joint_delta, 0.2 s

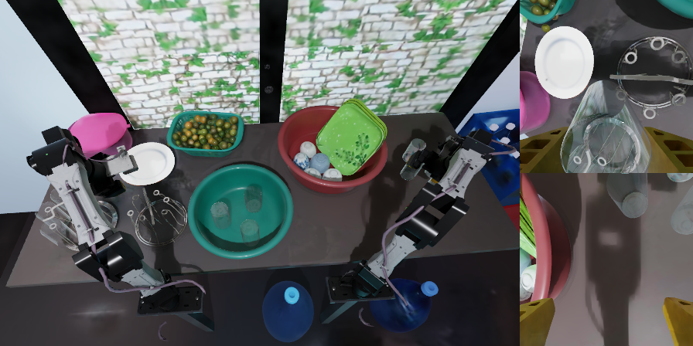R joints -47 103 98 -68 -22 -7, 315 -560 203, 46 5 -89, -52 -79 -32, 83. L joints 30 91 112 -93 19 95, 288 416 316, 42 -13 -90, -85 -40 -33, 52. Camera -197 4 995, 57 -1 -82, -6 -100 -3

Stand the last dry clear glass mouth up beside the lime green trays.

R532466512457476574501 L451455484522544518459
